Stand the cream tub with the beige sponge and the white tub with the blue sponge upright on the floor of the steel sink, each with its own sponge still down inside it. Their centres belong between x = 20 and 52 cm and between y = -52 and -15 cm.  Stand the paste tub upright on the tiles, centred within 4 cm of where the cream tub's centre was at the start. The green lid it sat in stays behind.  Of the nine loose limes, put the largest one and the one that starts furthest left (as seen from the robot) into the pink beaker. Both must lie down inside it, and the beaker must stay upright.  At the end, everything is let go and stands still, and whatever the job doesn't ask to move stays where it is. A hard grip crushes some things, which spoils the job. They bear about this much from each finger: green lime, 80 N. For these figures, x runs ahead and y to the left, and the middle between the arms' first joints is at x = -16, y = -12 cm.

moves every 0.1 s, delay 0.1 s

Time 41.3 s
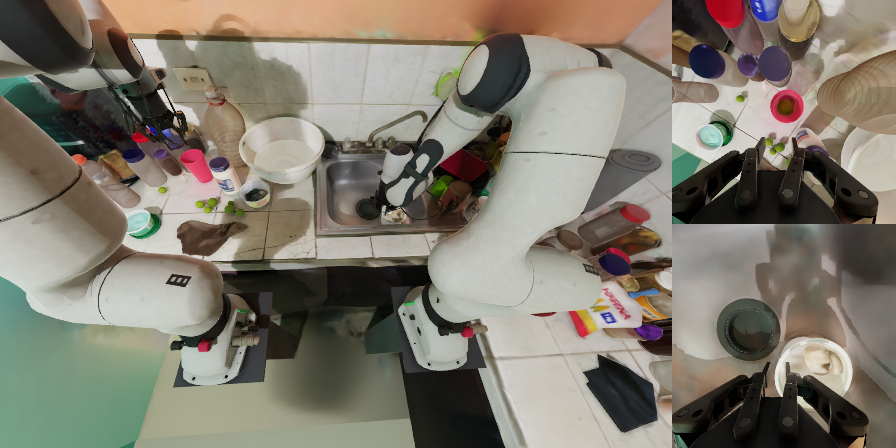C558 R563706391506600498598494479026e583540344 L368625401500600499579500561046e418512303

R501496500
R501496500
R501496499
R501496499
R501496499
R501496499
R501496499
R501496499
R501497498
R501498498
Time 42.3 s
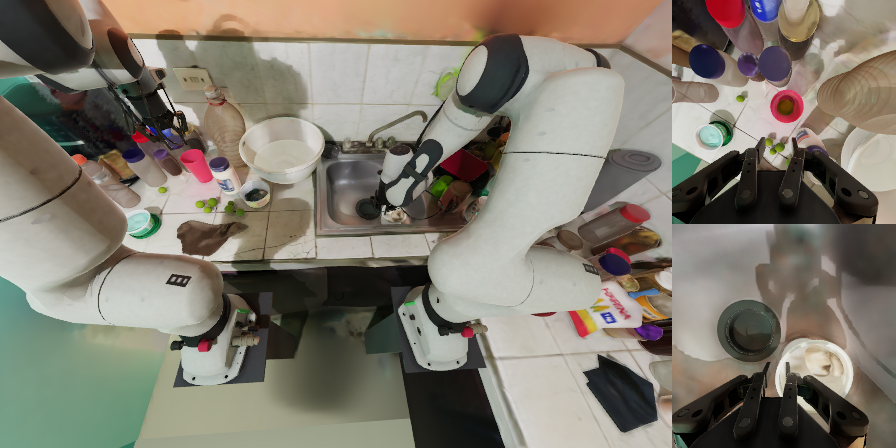C558 R563706392506600499598494479026e583540344 L368625401500600499579500561046e418512303

R501498497
R501499496
R501499496
R501499497
hold
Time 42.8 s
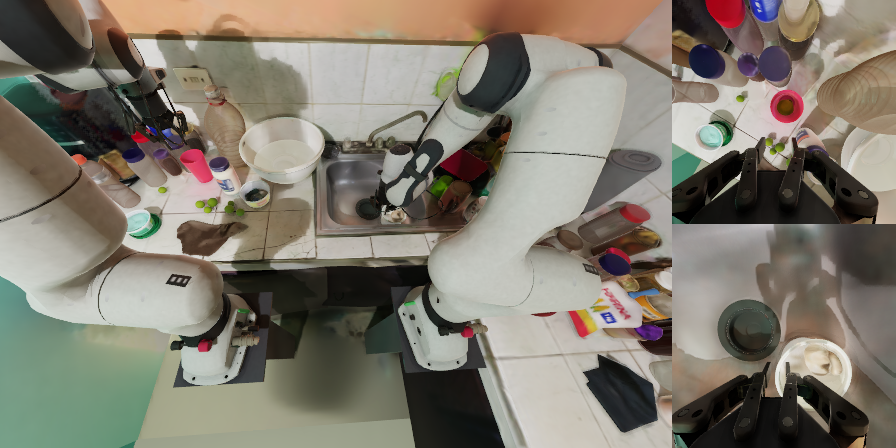C558 R563706392506600499598494479026e583540344 L368625401500600499579500561046e418512303

hold
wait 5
R498489500500501500500
R497476500
R486459494501504500500
R476445488501506500500
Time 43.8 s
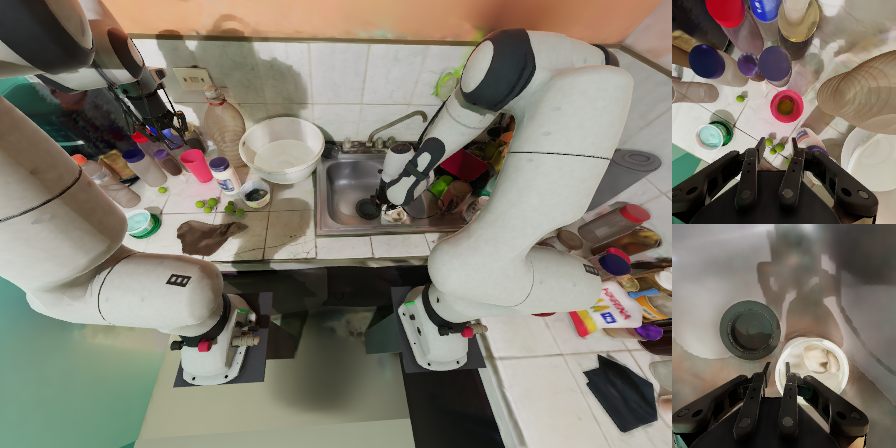C558 R563703392506600499598494479026e583537342 L368625401500600499579500561046e418512303

R462436477502508501527
R452432469502510500527
R445434463503513500527
R441437462504514500513
R436445463505515500500
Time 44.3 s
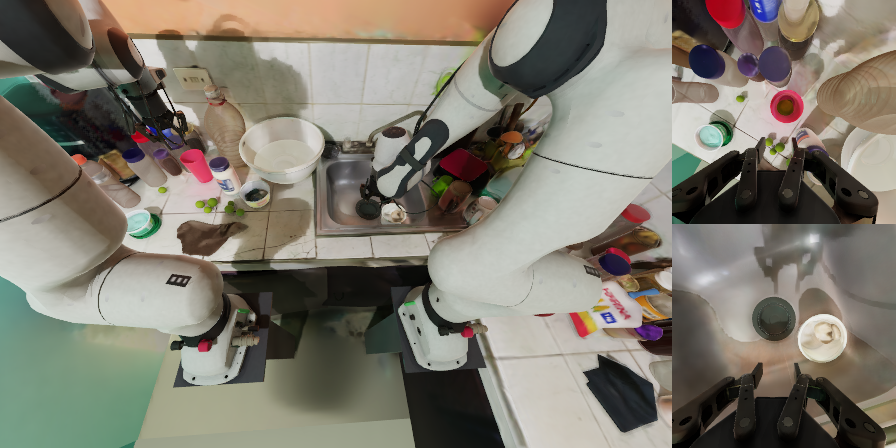C558 R546682385504600502595497469054e578522327 L368625401500600499579500561046e418512303

R431451465505516501500
R426459468505516501500
R422465470505516501500
R419472473505515502500
R415477474505515502500
